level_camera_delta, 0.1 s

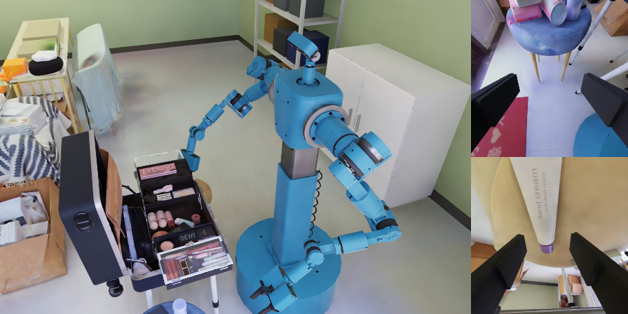R -303 1364 1782, -22 95 -24, 77 1 -64, 51. L 84 1270 851, -71 67 -21, -28 0 96, 72. Base. Camera 1284, 0 56 83, 100 0 0

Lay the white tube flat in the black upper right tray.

R498502499500499500501 L500500500500500500500 B500500500
